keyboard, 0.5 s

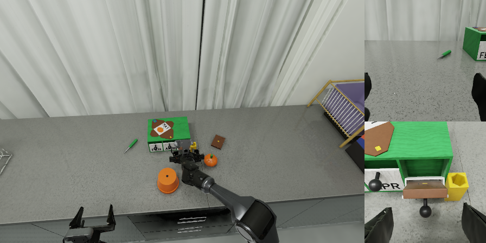R 15 749 473, -8 59 80, 100 1 9, 67. L -332 751 216, -9 -1 100, 99 6 9, 100. Camera 854, 0 75 66, 100 0 0

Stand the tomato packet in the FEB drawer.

R> a2 f11 w12 l1 z2
